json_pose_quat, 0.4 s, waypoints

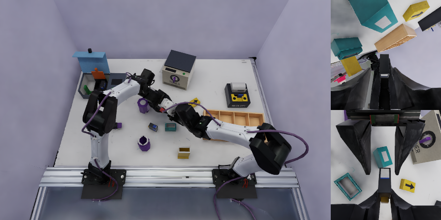R 288 -52 100, 70 39 -60, 70 -55 46, 20. L 314 -8 103, -14 -73 -67, 70 -56 45, 47. Camera -150 10 957, 47 1 -88, 0 -100 -1
{"right": {"position": [0.288, -0.052, 0.100], "rotation": [0.025, 0.757, 0.475, 0.447], "gripper": 0.020}, "left": {"position": [0.314, -0.008, 0.103], "rotation": [0.345, 0.856, 0.320, -0.213], "gripper": 0.047}}

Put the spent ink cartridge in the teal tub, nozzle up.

{"right": {"position": [0.286, -0.048, 0.103], "rotation": [0.027, 0.760, 0.496, 0.418], "gripper": 0.000}, "left": {"position": [0.334, 0.037, 0.153], "rotation": [0.352, 0.859, 0.309, -0.208]}}
